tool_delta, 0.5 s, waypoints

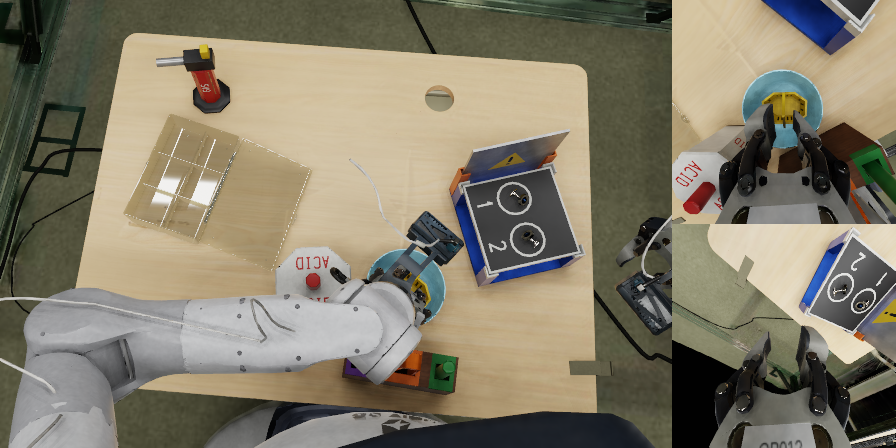R 396 859 200, -23 97 -6, -59 -10 80, 36. L 105 963 195, 29 88 38, 75 3 -66, 23. Camera 1030, 0 96 29, 100 0 0

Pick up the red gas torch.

R500501501500500500501 L515472454500500500501
